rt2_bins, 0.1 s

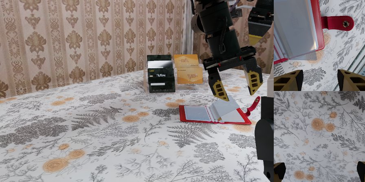R 267 -226 171, 18 7 -98, 34 -94 -1, 92. L 184 52 77, -31 -19 -93, -80 -47 36, 46. Camera -8 536 228, 69 -65 -30, -69 -73 0

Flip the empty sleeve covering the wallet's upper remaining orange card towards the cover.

0 125 138 122 137 133 132 50 122 126 127 134 109 118 205
